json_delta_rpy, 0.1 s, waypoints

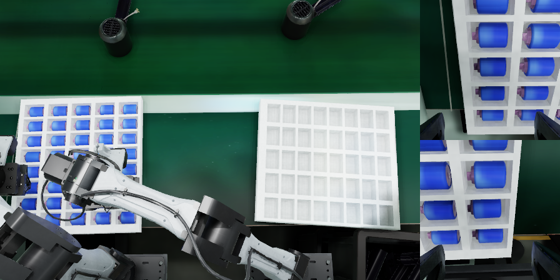R 167 199 106, -2 -3 -100, 5 -100 3, 70. L 195 444 121, 0 0 -100, 3 -100 0, 70. Camera 49 -9 1060, 26 0 -97, -1 -100 0

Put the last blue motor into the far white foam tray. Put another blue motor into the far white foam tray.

{"right": {"position": {"x": 1.1, "y": 1.7, "z": 13.5}, "rotation": {"roll": 1.7, "pitch": -0.8, "yaw": -0.2}, "grip": 0.72}, "left": {"position": {"x": 0.2, "y": 0.6, "z": 0.7}, "rotation": {"roll": 0.2, "pitch": -0.2, "yaw": -0.1}}}
